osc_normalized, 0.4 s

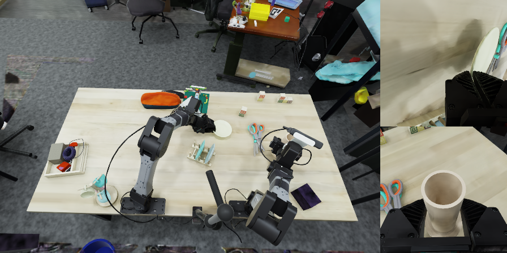R 293 -429 134, 77 -46 -45, -52 -85 -1, 52. L 405 -78 51, 11 -70 -70, 14 -69 71, 6. Camera -176 46 1004, 53 0 -85, 3 -100 2

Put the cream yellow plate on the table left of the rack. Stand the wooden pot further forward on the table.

[0.003, 0.012, 0.000, 0.002, 0.000, 0.010, 0.77, -0.003, 0.014, 0.005, 0.000, 0.000, 0.000, 1.00]
